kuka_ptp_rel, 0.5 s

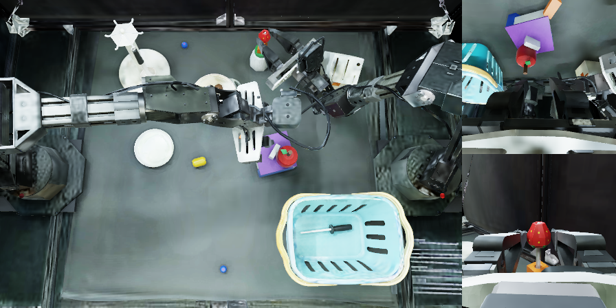R joints -35 25 45 14 -79 -5, 319 -86 132, 73 67 12, 67 -74 1, 29. L joints 9 17 -6 -6 43 11, 67 -82 183, 1 -57 -82, 100 0 1, 31. Camera -120 0 850, 21 0 -98, 0 -100 0

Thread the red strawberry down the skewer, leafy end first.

R: PTP_REL {A1 0.08, A2 2.50, A3 -0.44, A4 -0.02, A5 -2.02, A6 0.46}
R: GRIP(0.0)
L: GRIP(30.6)
